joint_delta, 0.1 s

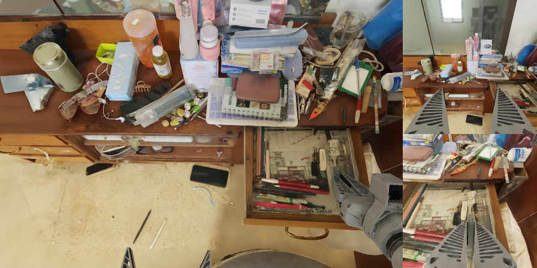R joints -59 8 -10 -120 1 -71 -14, 532 -130 43, 65 1 -76, 1 -100 0, 14. L joints 128 -4 -8 -164 -6 17 -5, 338 266 269, 93 2 -37, 2 -100 1, 119. Camera 370 192 717, 38 7 -92, 5 -100 -5

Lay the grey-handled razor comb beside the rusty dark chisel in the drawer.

R520501509537501497502486
